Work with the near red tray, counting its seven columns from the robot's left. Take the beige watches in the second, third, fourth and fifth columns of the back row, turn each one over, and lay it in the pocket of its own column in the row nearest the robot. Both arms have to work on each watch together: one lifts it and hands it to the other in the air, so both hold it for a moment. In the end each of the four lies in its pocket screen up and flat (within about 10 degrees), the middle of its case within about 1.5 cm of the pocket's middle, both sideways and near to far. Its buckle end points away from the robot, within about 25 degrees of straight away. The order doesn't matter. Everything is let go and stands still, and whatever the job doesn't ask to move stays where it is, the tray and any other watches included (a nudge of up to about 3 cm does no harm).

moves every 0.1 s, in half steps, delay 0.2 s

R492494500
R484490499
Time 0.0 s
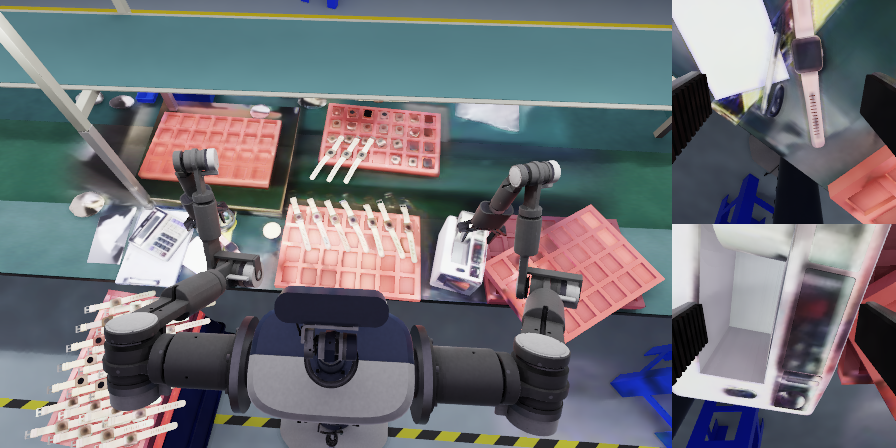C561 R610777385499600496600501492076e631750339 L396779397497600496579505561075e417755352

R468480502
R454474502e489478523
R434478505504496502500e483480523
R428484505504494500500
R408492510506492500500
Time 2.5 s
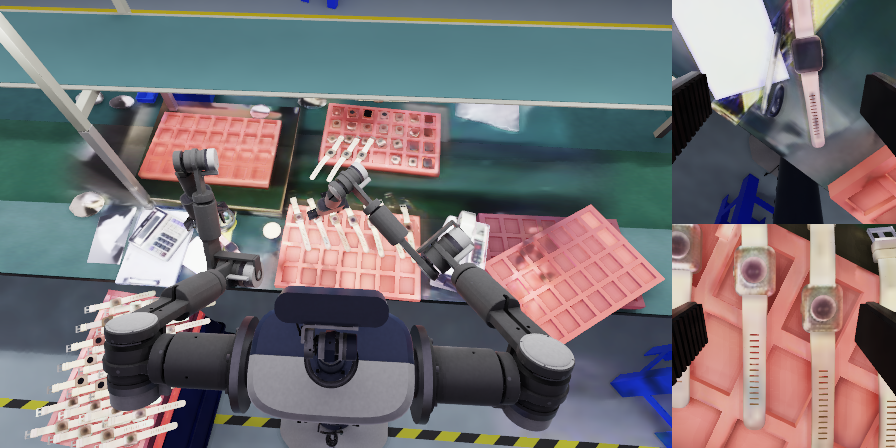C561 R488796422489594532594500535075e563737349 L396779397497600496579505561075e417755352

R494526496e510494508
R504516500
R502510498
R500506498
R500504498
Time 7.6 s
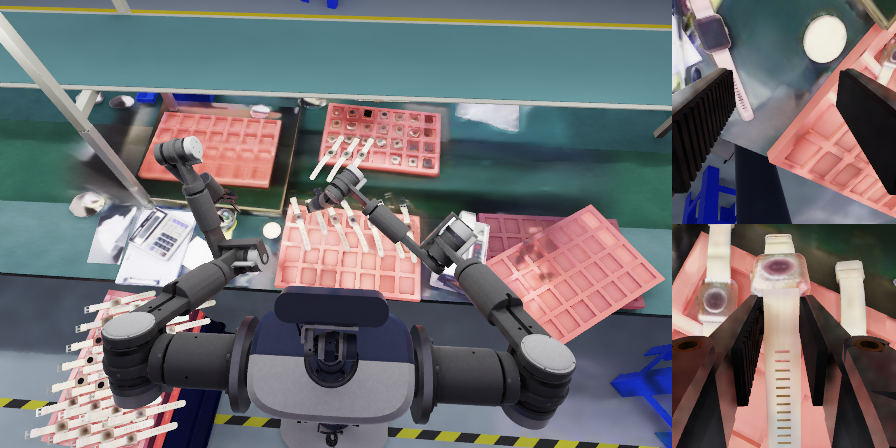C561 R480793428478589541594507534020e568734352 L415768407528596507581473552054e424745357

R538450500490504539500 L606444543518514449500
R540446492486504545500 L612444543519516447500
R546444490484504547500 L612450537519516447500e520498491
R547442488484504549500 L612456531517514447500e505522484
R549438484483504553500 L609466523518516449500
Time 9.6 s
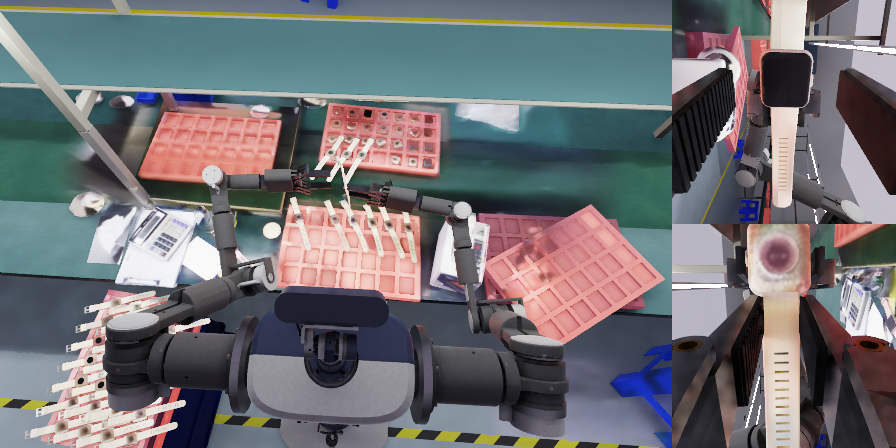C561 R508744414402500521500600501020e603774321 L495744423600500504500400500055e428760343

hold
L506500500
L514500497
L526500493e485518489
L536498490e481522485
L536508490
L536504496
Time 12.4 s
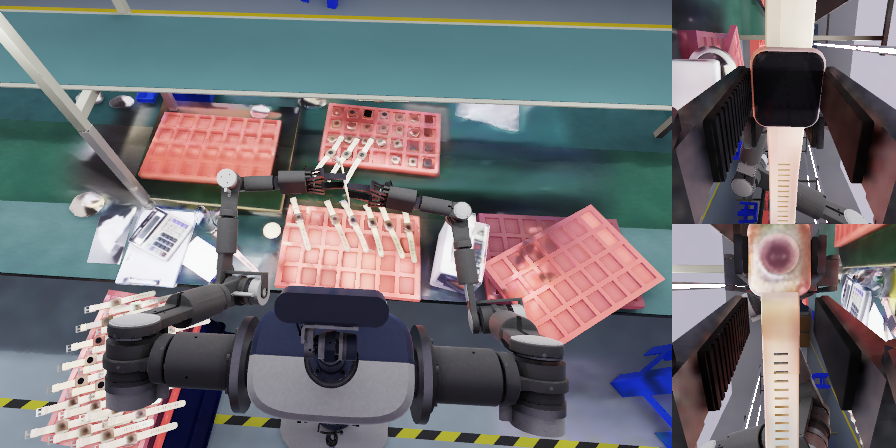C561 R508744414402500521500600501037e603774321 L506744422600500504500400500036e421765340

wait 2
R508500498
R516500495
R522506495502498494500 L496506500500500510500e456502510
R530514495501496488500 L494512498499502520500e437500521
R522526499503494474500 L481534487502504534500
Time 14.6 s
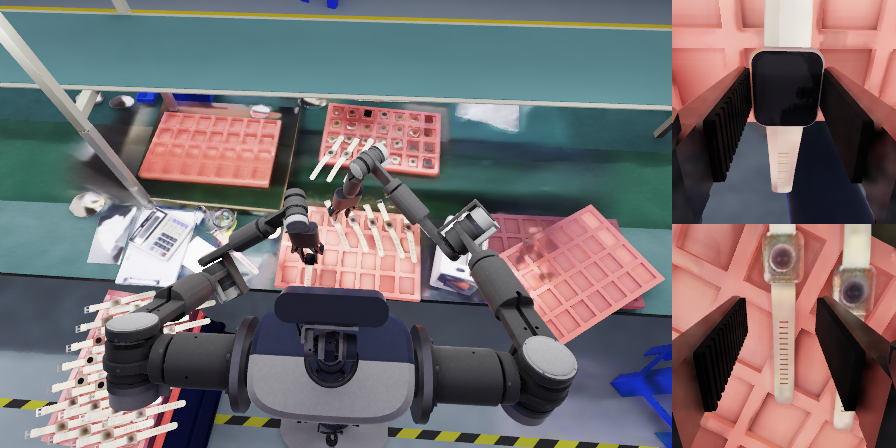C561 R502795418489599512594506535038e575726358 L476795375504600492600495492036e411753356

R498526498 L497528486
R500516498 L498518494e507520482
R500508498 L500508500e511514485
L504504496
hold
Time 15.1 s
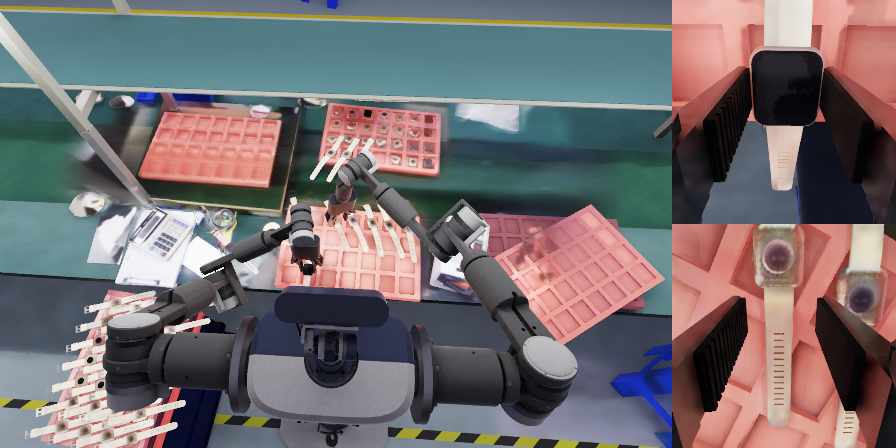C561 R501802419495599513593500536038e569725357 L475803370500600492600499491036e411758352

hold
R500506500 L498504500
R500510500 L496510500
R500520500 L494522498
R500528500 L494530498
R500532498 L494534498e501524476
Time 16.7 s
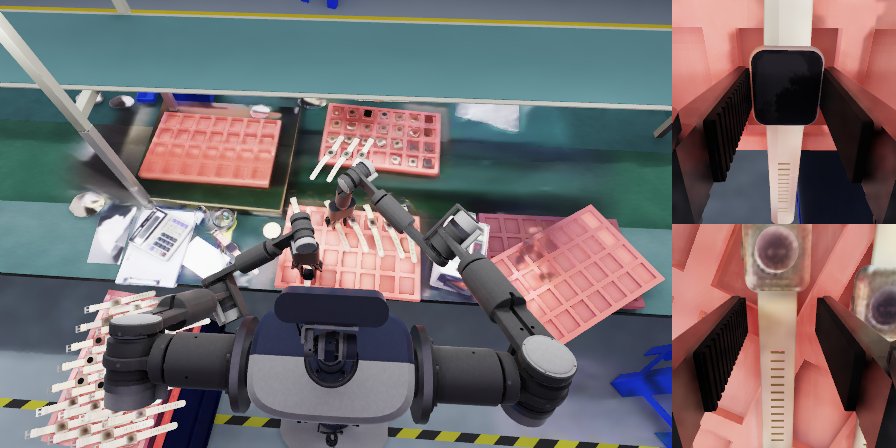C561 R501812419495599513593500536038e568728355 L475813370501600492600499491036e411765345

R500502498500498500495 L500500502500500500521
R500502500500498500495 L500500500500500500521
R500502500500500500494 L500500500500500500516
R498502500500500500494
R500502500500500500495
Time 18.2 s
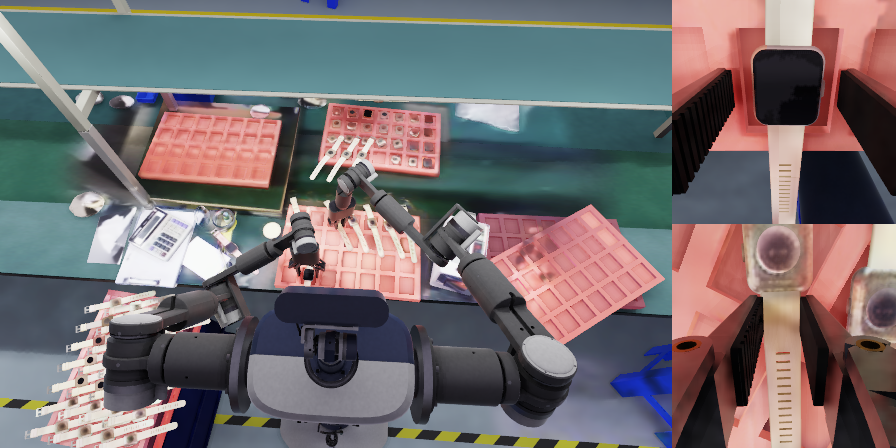C561 R501812419495599514593499537020e567728355 L474813370500600492600499491055e412766344

R498490502 L500490500
R498478504500500502500 L500480500
R493458516506498504500 L502464502
R491442528510500504500 L502452504
R488434537512500507500 L507444518
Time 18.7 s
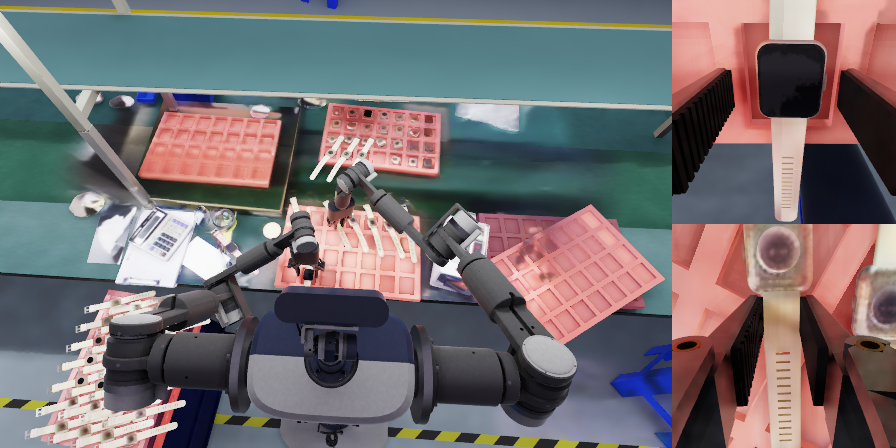C561 R500810419495599514593500537020e568727355 L474811370500600491600499491055e413765344

R486430539513500511500 L509440530502500496500
R494440532507502518500 L514444543501498486500
R499452524503502522500 L517452555501496478500
R509456514495502526500 L517450567501496470500
R512456503490502533500 L518446575500494464500e447474531
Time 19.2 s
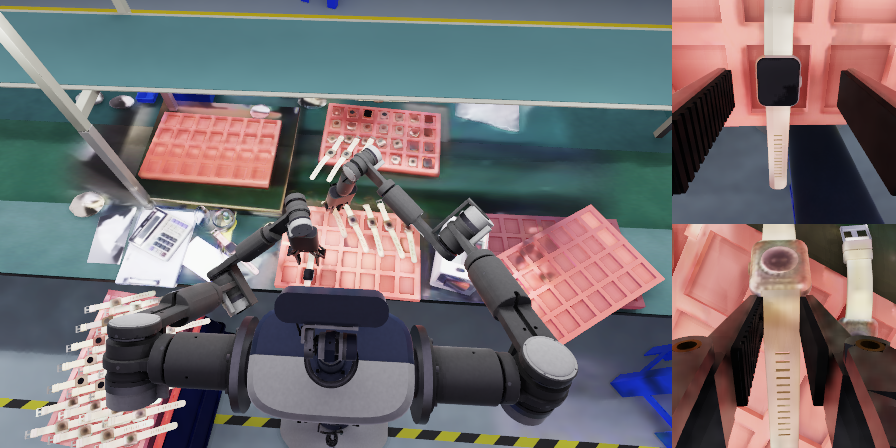C561 R496793427484596522593507537020e574725358 L476797376507599491599492491056e415760350

R516450497488504539500 L518442581502492458500e439478525
R522446493486504545500 L513436594504492454500
R524442491484504549500 L516432589501492448500
R525440489482504551500 L520430589499492442500
R525438487481504553500 L520430585499490440500
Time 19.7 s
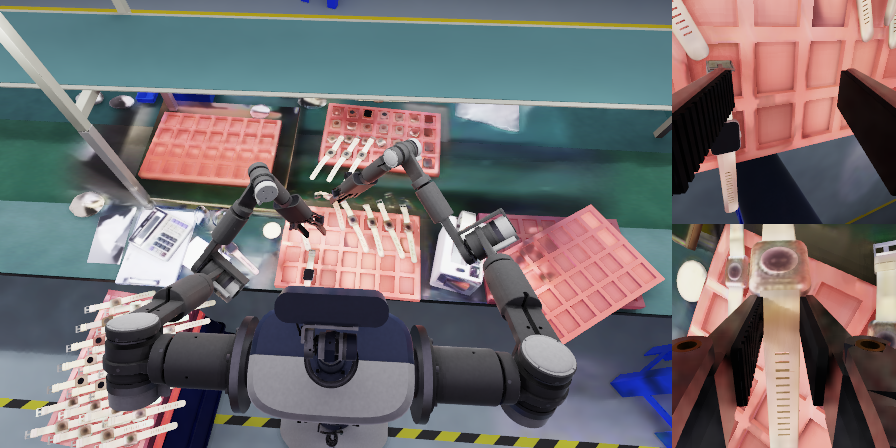C561 R497778426450586513584544533020e590733357 L484781397546589493589454494056e405756354

R525438485481506553500 L520430579499490440500
R525442483481506553500 L519432567499492442500
R523444483483504553500 L517436559499490442500
R521448483482504551500 L518440545499492446500
R519452481482504549500 L518446533498494450500e505520478
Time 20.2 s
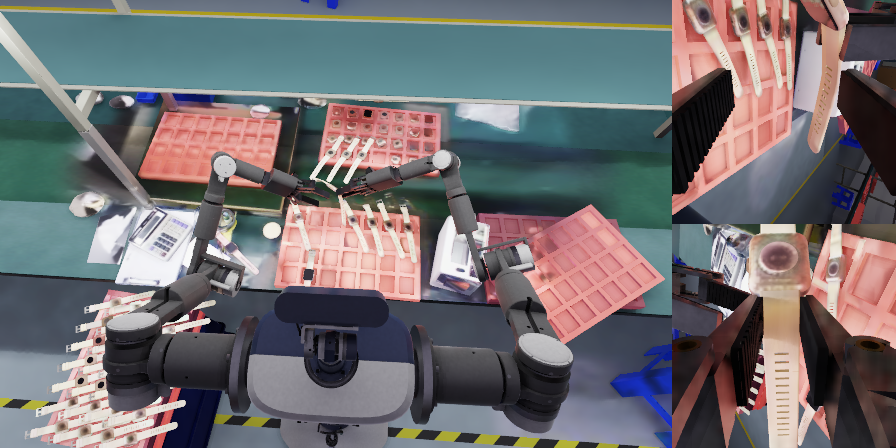C561 R502759421414552503551584519020e602747349 L490761417586550498550414498056e401759351

R515460483484504543500 L515452517498494454500e505522476
R513468483486502539500 L510460506498494460500
R511476487488502533500 L508470502499496470500
R510482490489502527500 L508476500499498476500
R506490492493502518500 L506486500499498486500e490508490
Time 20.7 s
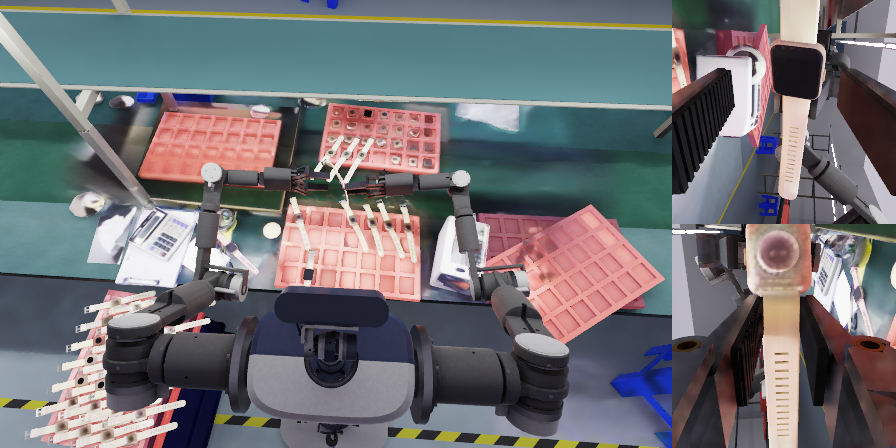C561 R507746416401513500513599506020e602759340 L494747423599509503509400499056e404765344

R502500496497502512500 L502494500500500494500e478506495
L498504498
hold
hold
hold
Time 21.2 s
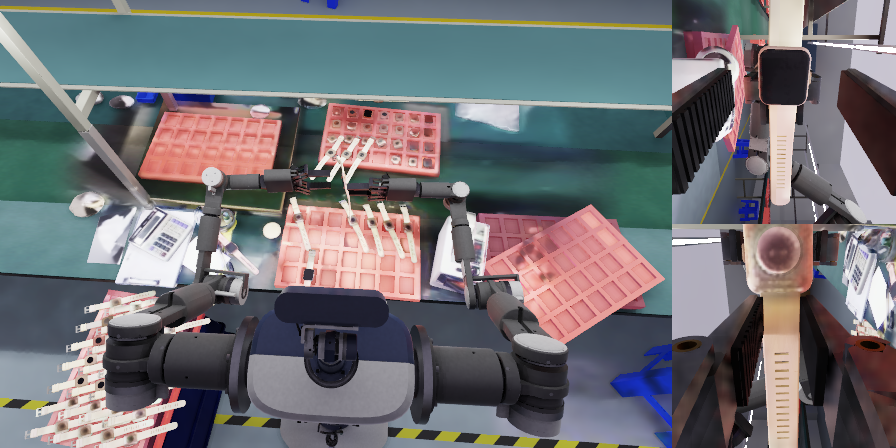C561 R508744415400500501500600501020e599763336 L495744423600499504499400499056e404766342

hold
L506500500
L514500497502500500500
L526500495504500500500
L536500494506500500500e500504496
L540500494e494502500
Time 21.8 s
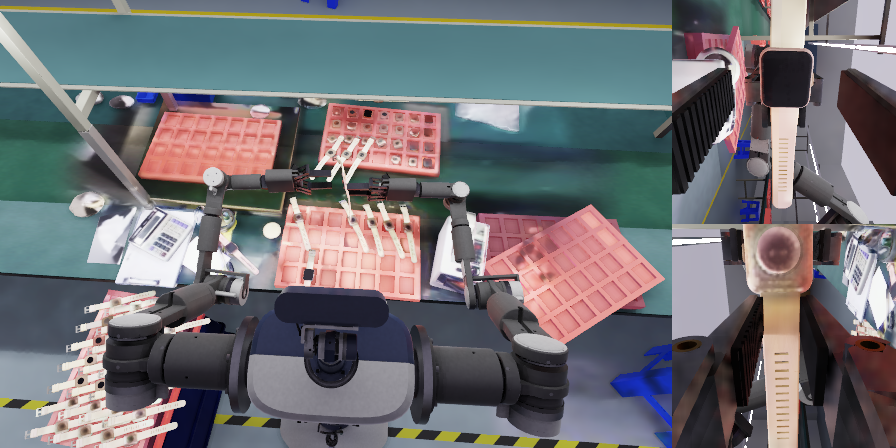C561 R508744415400500501500600501020e599763336 L497744423600500504500400498056e404766342

L538504494
L528502497
L520500499
L510500500e488498505
Le484500503
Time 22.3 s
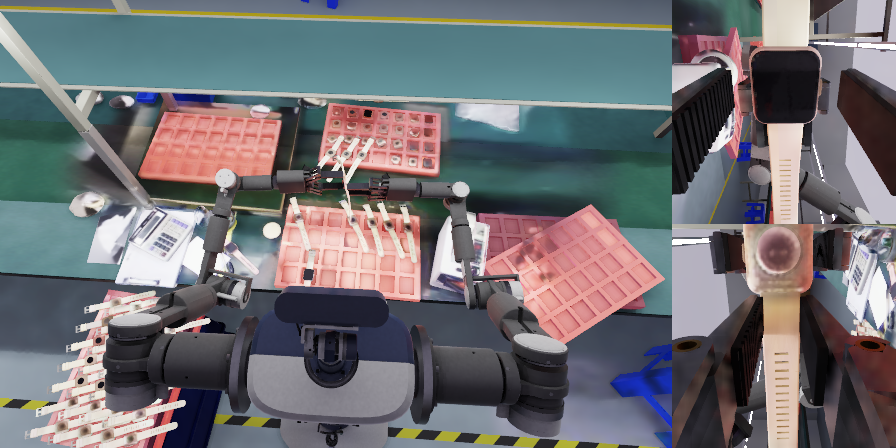C561 R508744415400500501500600501020e599763336 L505744423600499504500400496056e406766342

L498504500
hold
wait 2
L498500500500500500495
L498500500500500500495
L498500500500500500490
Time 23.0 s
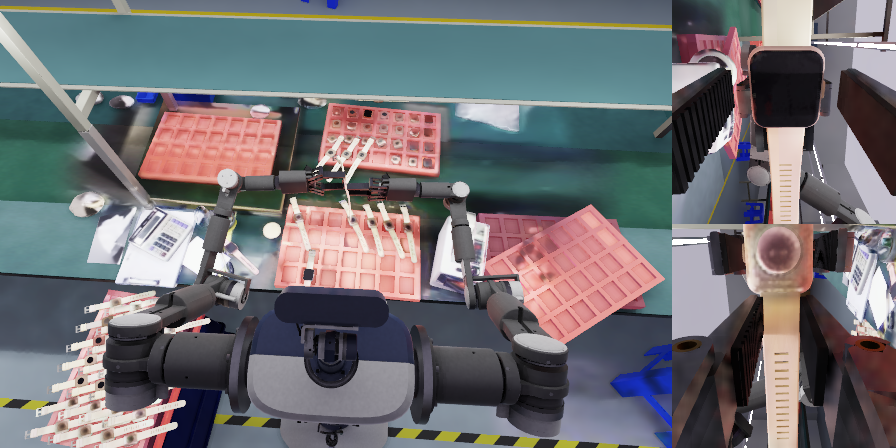C561 R508744415400500501500600501020e599763336 L506744422600499504499400496055e404766343

L500500500500500500490e488500501
L500502500500500500490e488500501
L498502498500500502490
L500500500500500500490
L500500500500500500490
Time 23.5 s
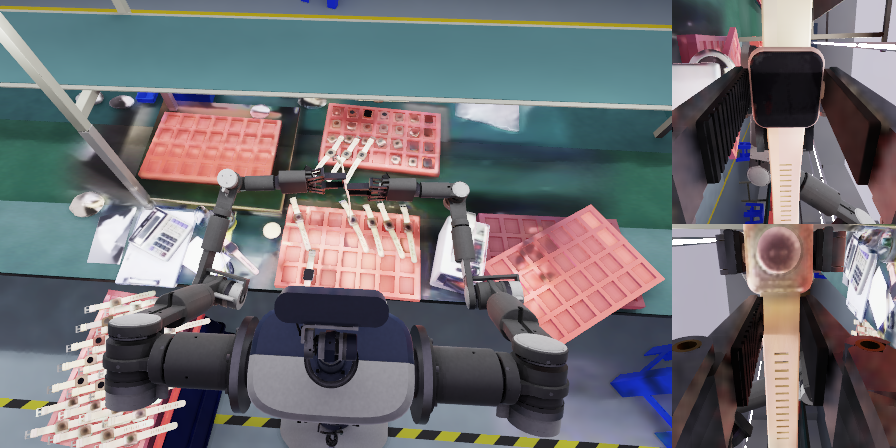C561 R508744415400500501500600501020e599763336 L506744423600499504500400496038e403766343

L500500500500500500495
L500500500500500500495
L500500500500500500495
L500500500500500500505
R500500500500500498520
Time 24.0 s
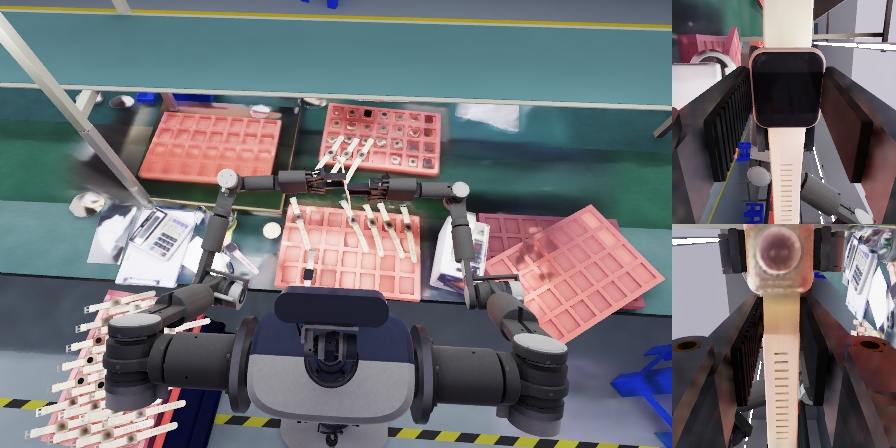C561 R508744415400500501500600502020e599763336 L506744423600499504500400496036e403766343

R500500500500500500520
R500500500500500500515
hold
hold
hold
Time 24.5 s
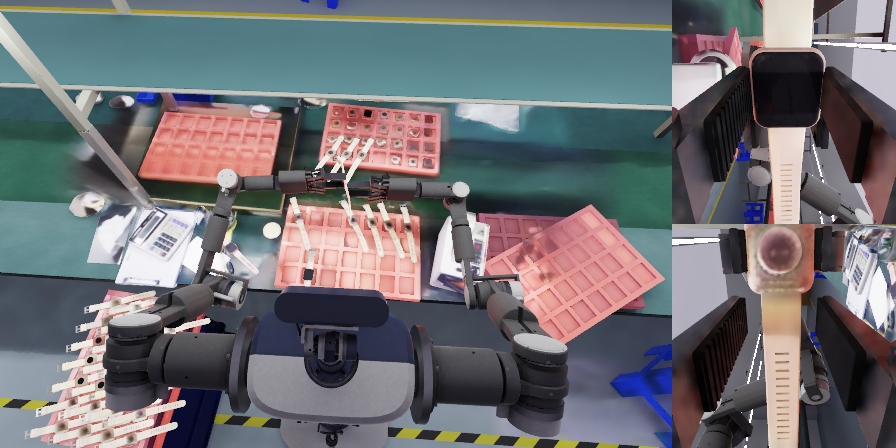C561 R508744415400500501500600501039e600763336 L506744423600499504500400496036e402766343

hold
R508500500
R516500499
R526506501500498494500 L498506498500500510500
R534512500501498488500 L498512498501502518500e469484520
R530524503507498476500 L493524488500504532500e457476528
R522536503510496463500 L487538479498504544500
R512546503514494453500 L484544461503506552500
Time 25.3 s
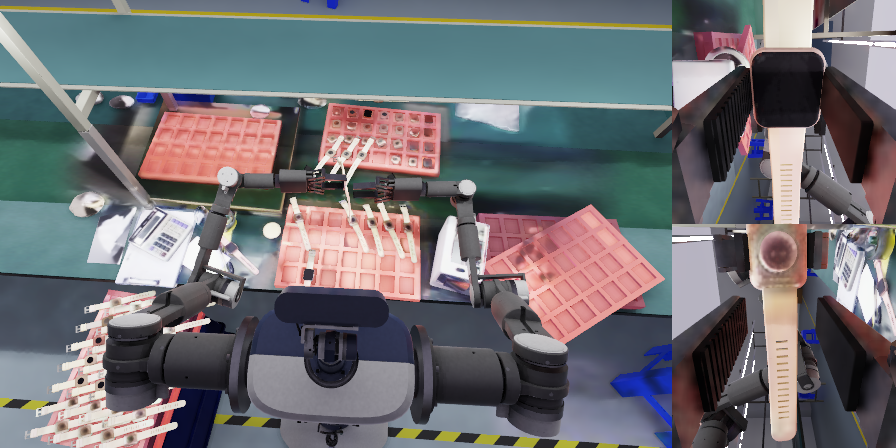C561 R513747415400507500507600502039e604761337 L506747422599510503510401497036e399764346

R506554506517492445500 L481556445501506562500
R504560504519492437500 L479564431501508568500
R504566506521492431500 L480568421501510572500
R504570506521488429500 L480572413500510574500e540446548
R502572506520488427500 L480574409502510574500e564452541
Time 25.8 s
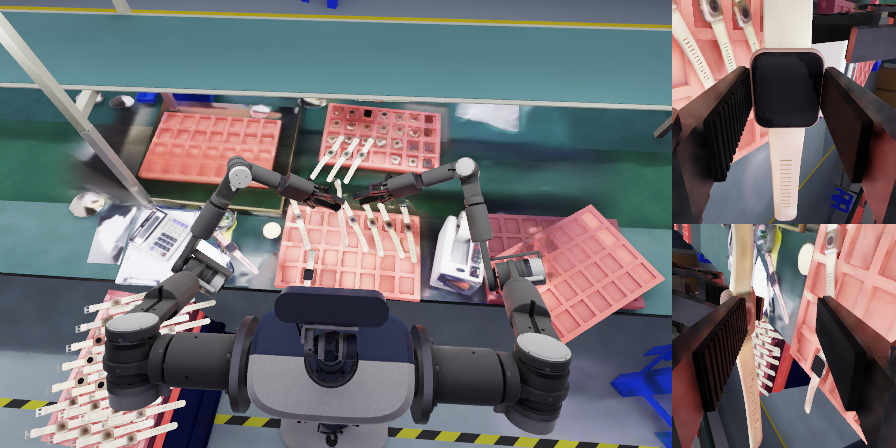C561 R515761416413549498548587514039e611751345 L502761410583556498556417498036e391755355

R498568504521490431500 L487574405501510566500
R498572502519490435500e425454532 L485576403499510564500
R496568502515490443500e419466522 L486572411499508556500
R490566500514490449500 L490568418498508546500
R492560498510492461500 L493564430500506532500e571532469
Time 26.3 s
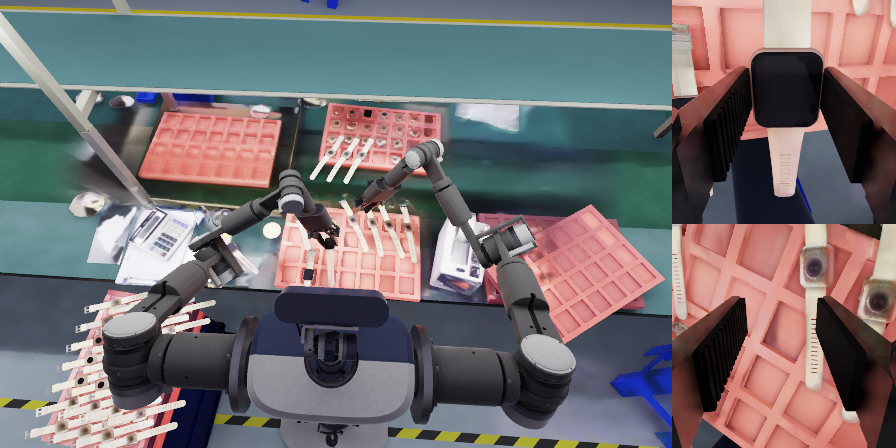C561 R518785417467594507590529532039e600734357 L494785384524597493597475494036e408743364

R492556496509494472500 L495558440499504524500e558546457
R494548496505496484500 L502552452497502512500
R494538496500498494500 L505540472
R498528498 L499528486
R500518498 L498518494e511530473
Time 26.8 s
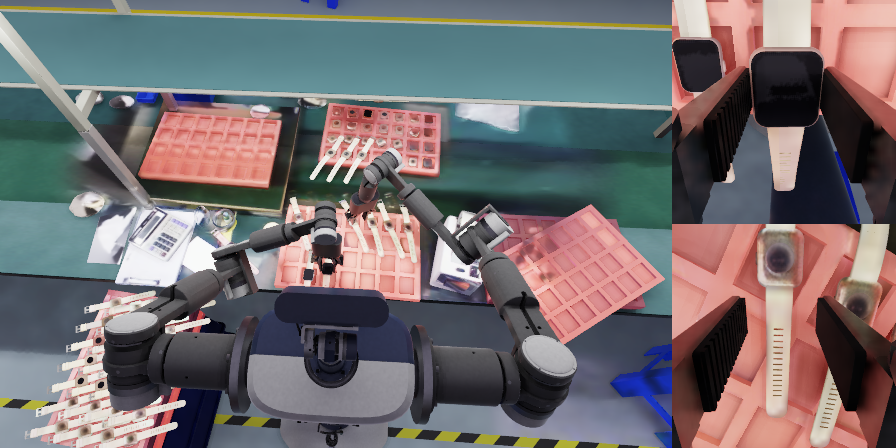C561 R518799418494599513593501537039e586731358 L492799369500600492600499491036e421748358

R500508498 L500508498e513524477
L508504492
hold
hold
hold
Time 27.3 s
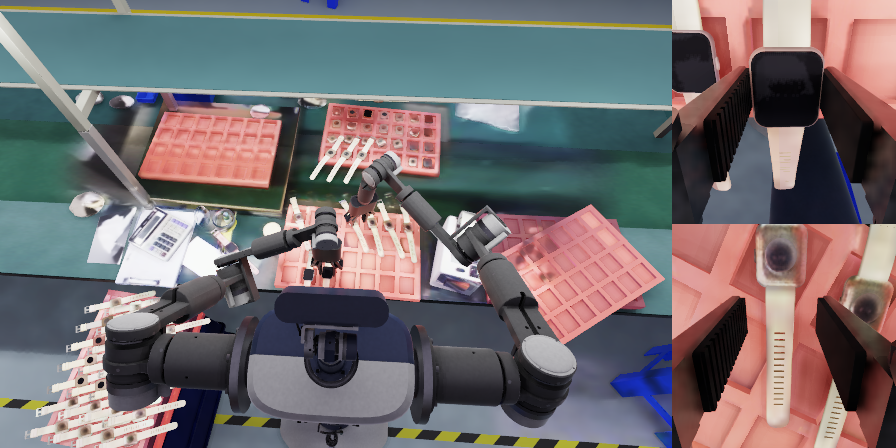C561 R517802417494599513593501537039e585732357 L491803368500600492600500491036e422753355

R500506502 L500506500
R500510502 L500510500
R500520500 L498520502
R500528500 L500530500e505526476
R500530498 L500534498e507530472
R500532498500502500500 L504534494
R500526498 L500526498
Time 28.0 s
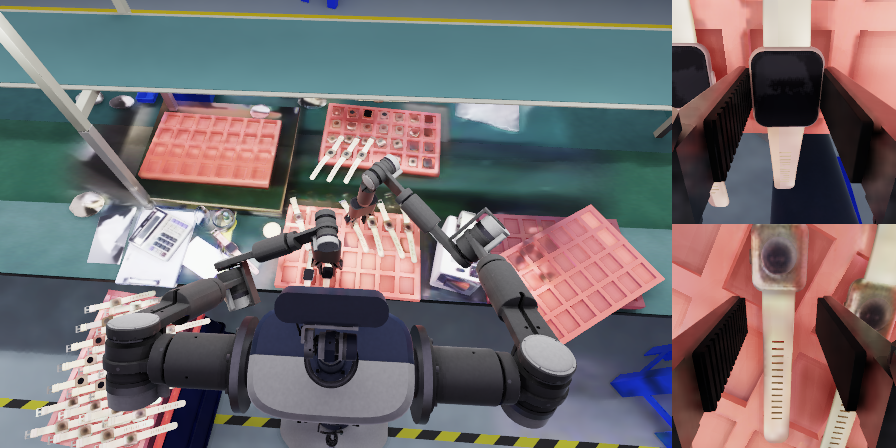C561 R517807418494599513593501537039e585734356 L491808369500600492600500491036e422755353

R502520498 L498520500
R500510500 L498512498e507518482
R500504500 L498506498e511518479
L504504494
hold
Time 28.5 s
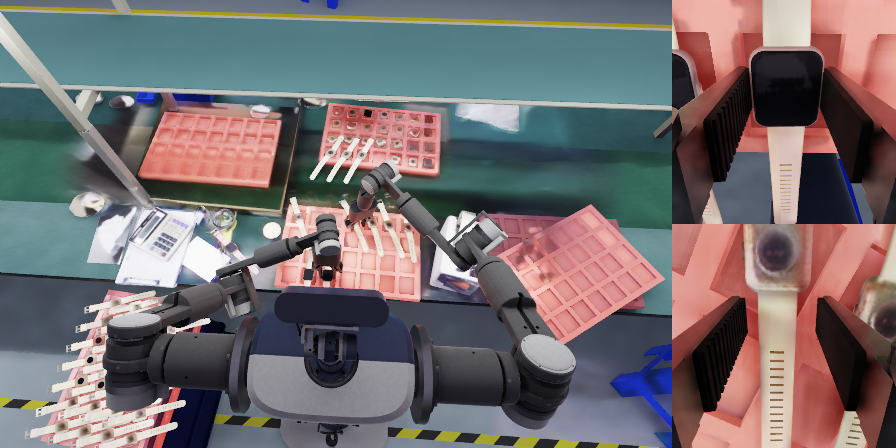C561 R517812418494599513593501536039e585736355 L491813369500600492600500491036e422759349

hold
hold
R500502500500500500495 L500500500500500500521
R500504500500500500495 L500500500500500500521
R500504498500500500494 L500500500500500500516
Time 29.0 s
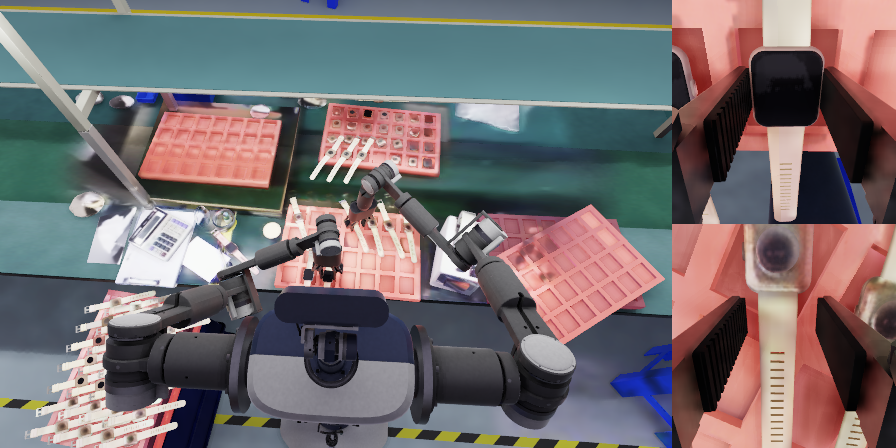C561 R517812418494599513593501536038e585736355 L492813369500600492600499491038e423760348

R500504500500500500494
R500502500500500500495
R500502500500500500494 Le508506490
R500502500500500500494 Le508506490
R500502500500500500495
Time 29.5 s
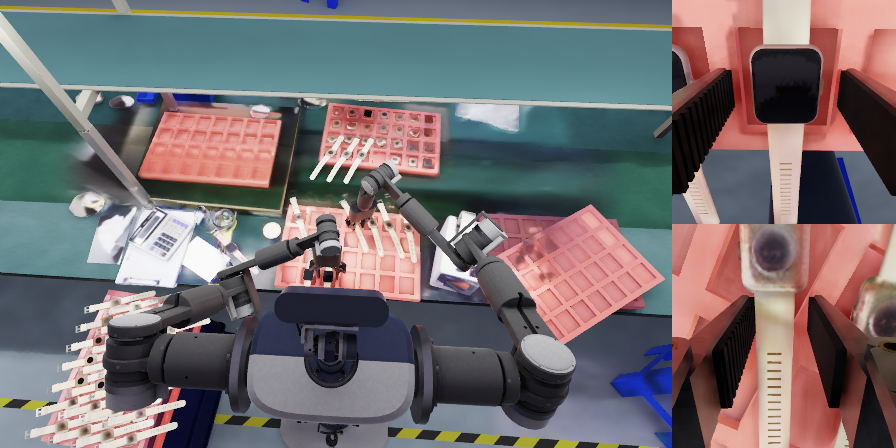C561 R518812418495599513593500536029e585736355 L491813369500600492600499491055e423760348

R502510492498500498494
R502504496500500500494
R500500498500500500495
R500502498500500500494
R500502498500500500495
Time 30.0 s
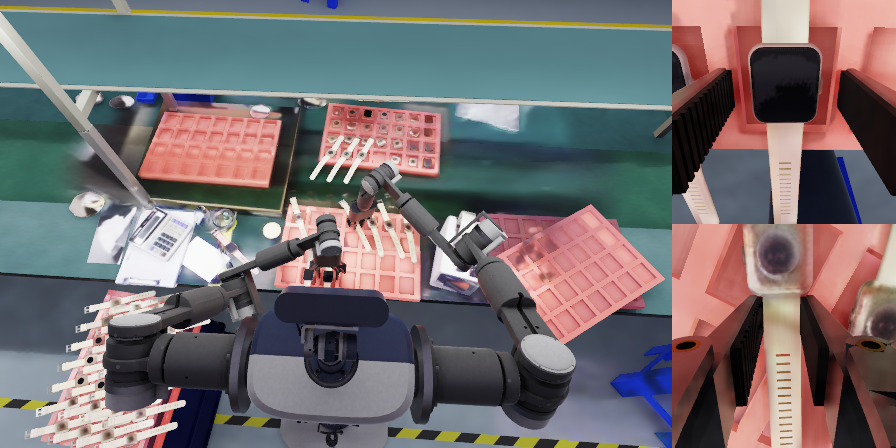C561 R518812419495599514593500537020e585736355 L492813368500600492600499491055e424761347

R502502498498500500495
R500502498498500500507
hold
hold
hold
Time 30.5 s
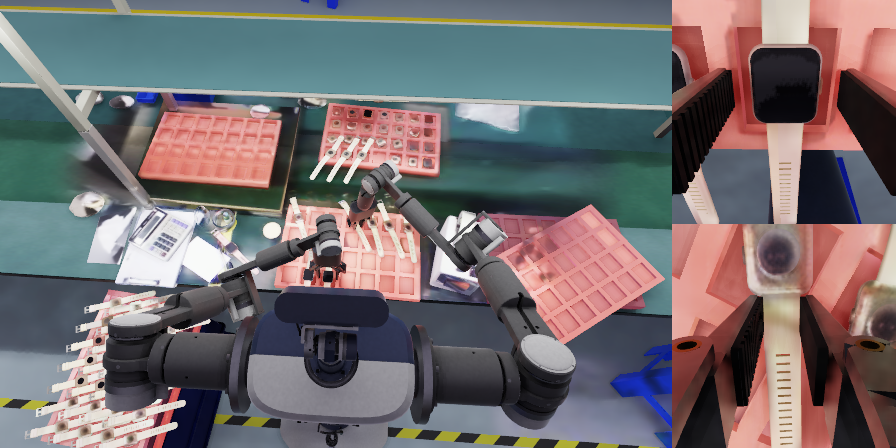C561 R518812419495599514593500537020e585736355 L492813368500600492600499491055e424761347

R498490502 L500490500
R498478504502500500500 L500480500
R493456516508500504500 L502464504
R489442529510500506500 L502452506
R488434535512500507500 L503444518500500496500
R486430539512502509500 L503440528500500494500
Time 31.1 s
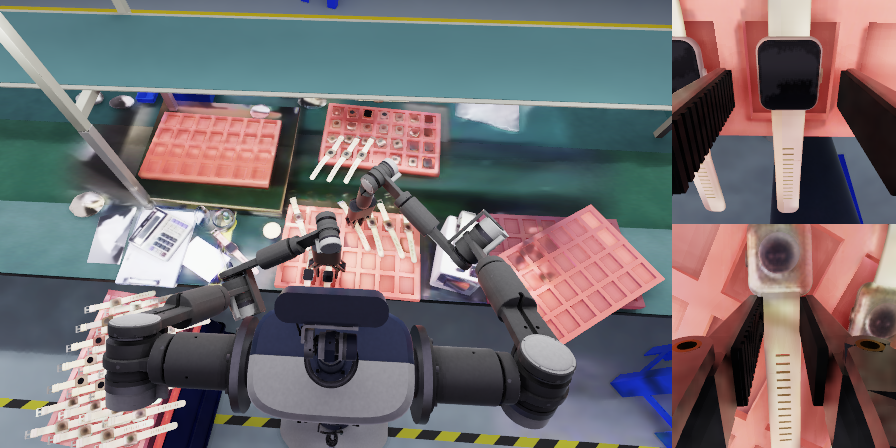C561 R516807419493599516593500537020e586735356 L491808368499600491600500491055e425759348

R490442533507502516500 L504446544501498486500
R491450524503502522500 L505452556503496480500
R497454512495502528500 L501452568503494472500
R500454502490502533500 L504448578500496464500e428480534
R502450498488504539500 L498442586500494458500e413484530
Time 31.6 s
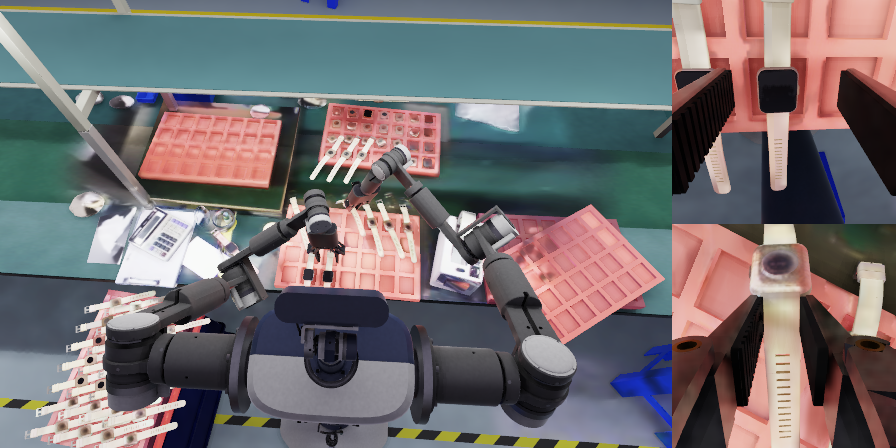C561 R513792427482596523593509536020e590731358 L492795376509599491599490491055e425754352

R500444494486504543500 L493436596504492454500
R504442492482504547500 L496434592501490448500
R502438490482504551500 L496432590499490444500
R499436486483506553500 L496432590499490440500e445520483
R499436484481506555500 L496432584499490438500e457522480
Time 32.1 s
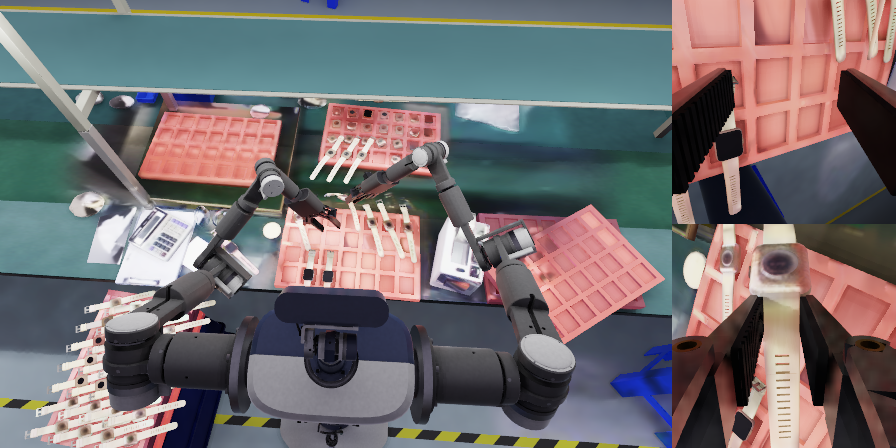C561 R510775424443581510579552531020e602738355 L495776401555583494583445495055e407753356

R499438482481504555500 L494434572499490442500
R499440482481504553500e490558462 L495436562499490442500
R499446484480504551500e480556463 L496440548499492444500
R495448484482504551500 L498448534498492450500
R495456482484504545500 L499454518498494456500
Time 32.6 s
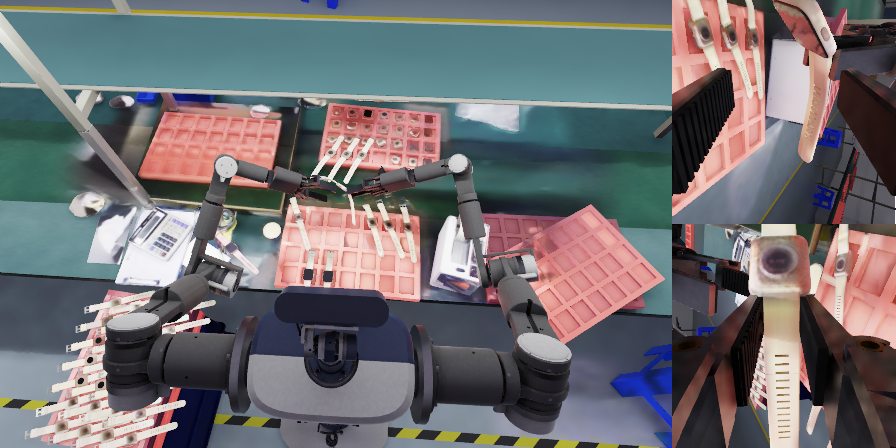C561 R509756420410544502543589517020e605751346 L495757420591540500540409498055e399759350

R495464484484502539500 L498458508498496460500
R497474488488502533500 L500468504498496468500
R498480490491502526500 L500476502499496476500e499516480
R498490492493502518500 L498486500499498486500e487510489
R498498496495500512500 L498500498498500494500
